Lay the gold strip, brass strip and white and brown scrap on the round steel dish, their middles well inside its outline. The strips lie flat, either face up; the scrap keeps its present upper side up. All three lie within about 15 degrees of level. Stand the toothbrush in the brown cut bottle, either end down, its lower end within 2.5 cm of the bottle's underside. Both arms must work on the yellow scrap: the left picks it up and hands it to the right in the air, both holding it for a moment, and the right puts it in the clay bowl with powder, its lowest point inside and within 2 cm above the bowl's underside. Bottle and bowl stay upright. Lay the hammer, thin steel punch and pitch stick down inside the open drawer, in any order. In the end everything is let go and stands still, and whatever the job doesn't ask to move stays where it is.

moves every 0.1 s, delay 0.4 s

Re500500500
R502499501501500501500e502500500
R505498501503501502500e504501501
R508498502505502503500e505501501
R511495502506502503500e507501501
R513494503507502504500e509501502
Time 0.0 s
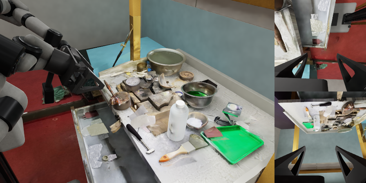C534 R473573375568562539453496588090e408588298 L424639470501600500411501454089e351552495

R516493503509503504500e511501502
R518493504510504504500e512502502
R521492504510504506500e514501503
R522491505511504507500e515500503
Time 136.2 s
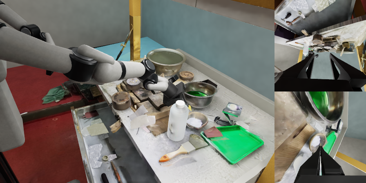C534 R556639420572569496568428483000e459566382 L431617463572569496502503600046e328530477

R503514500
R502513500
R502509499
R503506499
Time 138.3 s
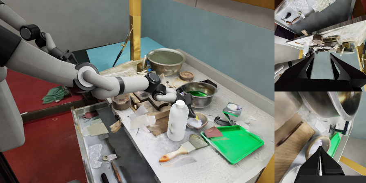C534 R562649419571570496569429484000e458580386 L431617463572569496502503600046e328530477

hold
hold
hold
hold
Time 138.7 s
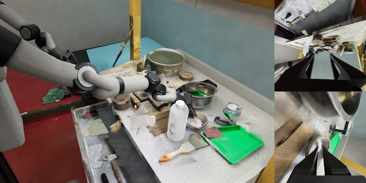C534 R562649419571570496569429484013e458580386 L431617463572569496502503600046e328530477

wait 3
R500495499
R500489499
R503482497
R507477492499502498500
R501473493
R495470497
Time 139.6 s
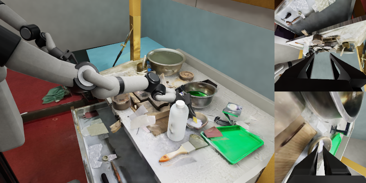C534 R560649420570572497570431483013e458578386 L431617463572569496502503600046e328530477

R484456499500501497500e507468468
R474447498500501496500e512469449
R464451495
R465454492498502498500
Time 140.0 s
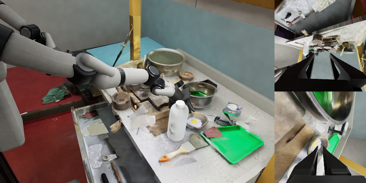C534 R557642422568573497572432484013e459569384 L431617463572569496502503600046e328530477

R483472491499502498500
R498489493
R503501492
R502503493
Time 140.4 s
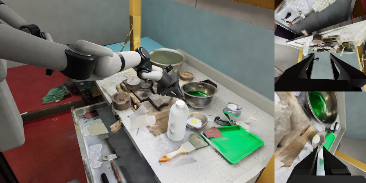C534 R543623425570571497570431483013e461558372 L431617463572569496502503600046e328530477

R502502494
R502501494
R502501495
R501500497
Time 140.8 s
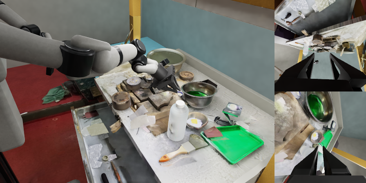C534 R542619425571570497569430483013e461555369 L431617463572569496502503600046e328530477

hold
hold
hold
hold
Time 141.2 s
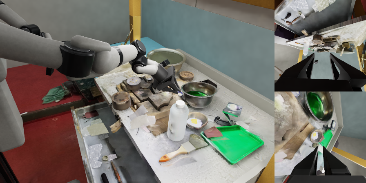C534 R542620424571570497569429483013e461555368 L431617463572569496502503600046e328530477

hold
hold
hold
hold
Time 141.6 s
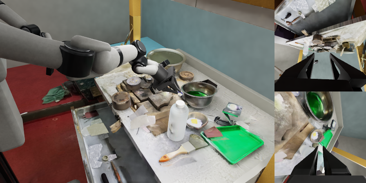C534 R542620423571570497569429483013e461555368 L431617463572569496502503600046e328530477

hold
hold
hold
hold
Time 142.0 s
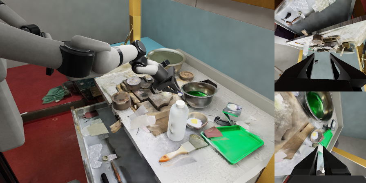C534 R542620423571570497569429483013e461555368 L431617463572569496502503600046e328530477

done
